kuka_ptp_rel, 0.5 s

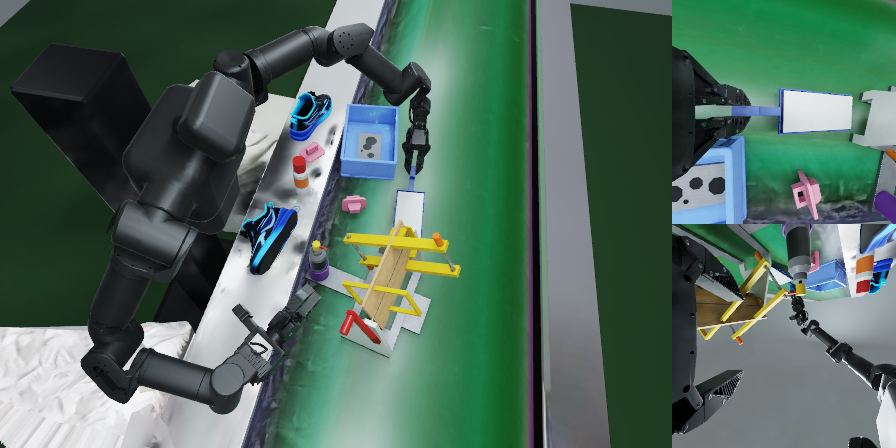R joints 26 -33 -11 -104 69 -62 -32, 300 -140 248, 47 85 23, -4 -24 97, 108. L joints 89 125 48 -57 36 -11 -49, 486 436 56, 8 -27 -96, -100 -8 -6, 18. Camera 441 -513 1197, -13 50 -86, 97 24 -1

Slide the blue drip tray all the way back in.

L: PTP_REL {A1 1.74, A2 2.92, A3 0.59, A4 4.95, A5 -0.45, A6 -3.64, A7 -0.93}
L: GRIP(0.5)
